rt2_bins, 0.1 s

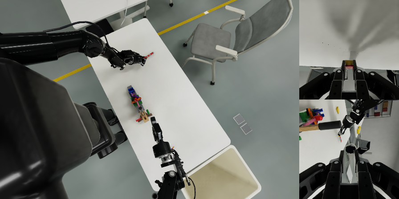R 312 -117 263, 19 94 -28, 14 26 96, 20. L 480 338 35, 70 17 -69, -24 97 -1, 18. Camera 280 -142 846, 11 21 -97, 89 -46 0

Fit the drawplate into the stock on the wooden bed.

0 134 136 137 128 128 128 200 125 123 140 126 131 116 246
